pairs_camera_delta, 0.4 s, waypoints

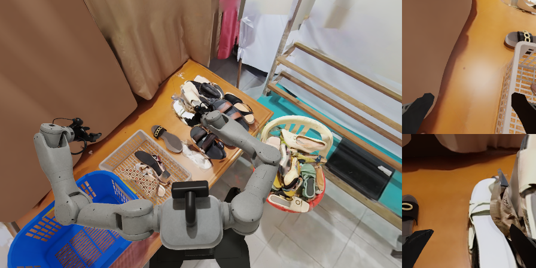R -63 -118 1375, -56 -21 80, 71 -62 33, 81. L -561 -13 1200, 27 -10 96, 89 39 -21, 82. Camera 1349, -2 -46 -89

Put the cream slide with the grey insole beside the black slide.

R: position x=+88 y=-42 z=+20 rotation rx=+3.2 ry=-2.1 rz=+4.4 grip=+1
